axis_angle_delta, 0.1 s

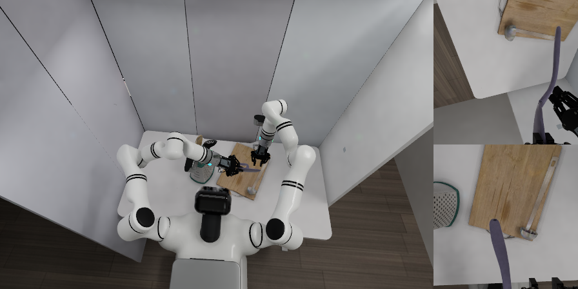R 362 -200 339, -22 6 -97, -8 -100 -4, 23. L 272 -107 438, 10 -75 -66, 96 -9 25, 5. Camera -186 -24 1324, 54 2 -84, 7 -100 2

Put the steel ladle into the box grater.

right position: 0.1 -0.2 -1.7; rotation: -0.18 -0.67 -0.72 2.0; gripper: 2.2
left position: 0.8 3.3 1.4; rotation: -0.39 0.50 0.78 6.2; gripper: 0.0
